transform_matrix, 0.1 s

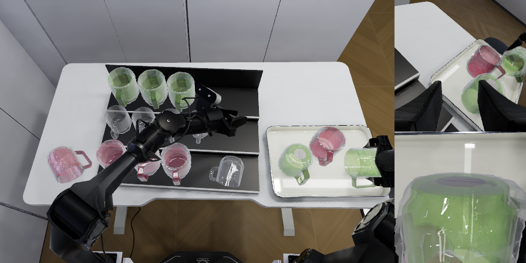R 297 -511 94, 29 1 -96, -96 -1 -29, 85. L 375 -96 234, 36 -84 -40, -74 -52 43, 34. Camera -7 -7 881, 46 3 -89, 2 -100 -2
right matrix: 0.014 -0.956 0.294 0.297 -1.000 -0.011 0.012 -0.511 -0.008 -0.294 -0.956 0.094; gripper: 0.085
left matrix: 0.569 -0.739 0.360 0.375 -0.141 -0.519 -0.843 -0.096 0.810 0.429 -0.399 0.234; gripper: 0.034

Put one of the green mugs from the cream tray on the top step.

right matrix: 0.015 -0.955 0.295 0.297 -1.000 -0.014 0.004 -0.512 0.000 -0.295 -0.955 0.096; gripper: 0.044
left matrix: 0.542 -0.745 0.388 0.375 -0.103 -0.517 -0.850 -0.102 0.834 0.421 -0.357 0.241
